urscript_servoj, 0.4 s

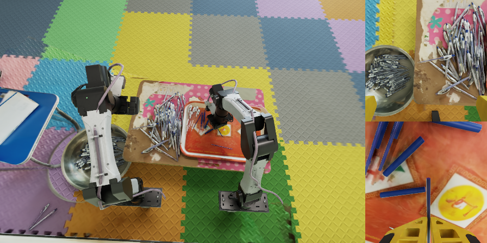R joints 18 112 81 -61 0 -8, 336 -121 54, -3 -1 -100, 44 -90 -1, 1. L joints 13 76 98 -84 7 12, 273 274 317, 48 -1 -88, -1 -100 1, 94. Camera -132 35 984, 46 1 -89, 4 -100 1
servoj([0.3107, 1.9590, 1.4124, -1.0569, 0.0063, -0.1466]) # right
rq_move(251) # right
servoj([0.2335, 1.3333, 1.7065, -1.4595, 0.1306, 0.2168]) # left
rq_move(0) # left

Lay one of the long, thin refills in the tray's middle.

servoj([0.2963, 1.9233, 1.3936, -1.0567, 0.0075, -0.1504]) # right
rq_move(254) # right
